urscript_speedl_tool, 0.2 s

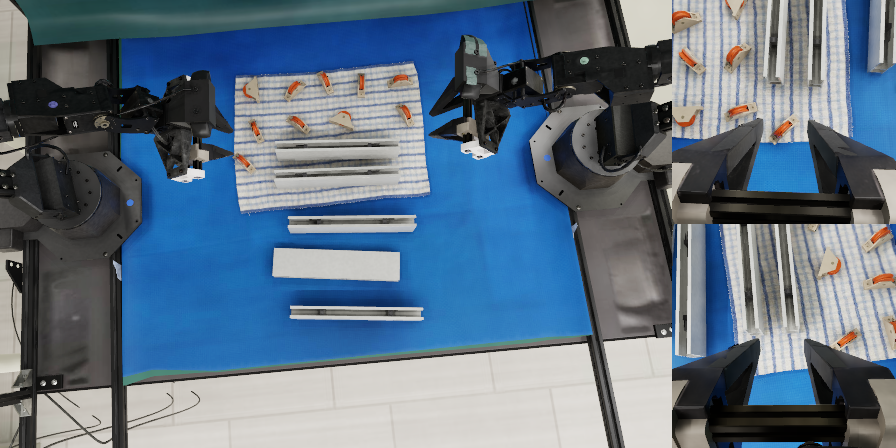R 157 784 340, -67 74 1, 6 3 100, 33. L -185 791 311, 60 80 9, 5 7 -100, 33. Camera 959, -1 98 21, 100 1 0

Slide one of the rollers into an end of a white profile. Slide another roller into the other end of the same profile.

speedl(in_tool([0.070, 0.107, 0.163, -0.40, -0.42, 0.79]), a=5) # right
rq_move(117) # right
speedl(in_tool([-0.088, -0.025, 0.087, -0.51, -0.42, 0.93]), a=5) # left
rq_move(117) # left
